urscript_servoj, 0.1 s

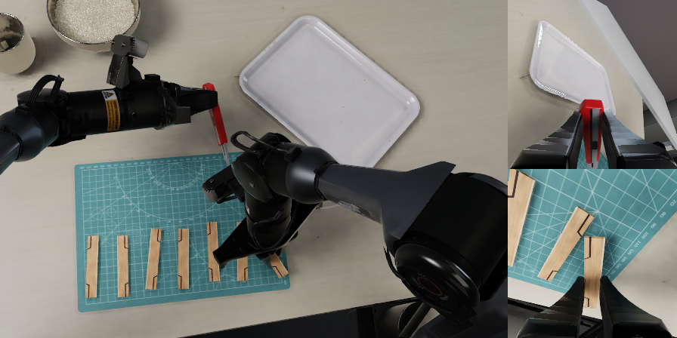R joints 48 103 -46 9 55 11, 147 -136 32, -24 -10 -96, 38 -92 0, 14. L joints -31 120 -69 73 -58 -94, 360 -69 109, 14 -95 -29, -57 -31 76, 16. Camera -2 -1 850, 31 -15 -94, -16 -98 10
servoj([0.8331, 1.7950, -0.8085, 0.1652, 0.9556, 0.1929]) # right
rq_move(220) # right
servoj([-0.5427, 2.0865, -1.1958, 1.2670, -1.0086, -1.6446]) # left
rq_move(212) # left

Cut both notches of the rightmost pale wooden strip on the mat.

servoj([0.7768, 1.7744, -0.7841, 0.2330, 0.9369, 0.3582]) # right
rq_move(255) # right
servoj([-0.5426, 2.0860, -1.1962, 1.2683, -1.0075, -1.6460]) # left
rq_move(255) # left
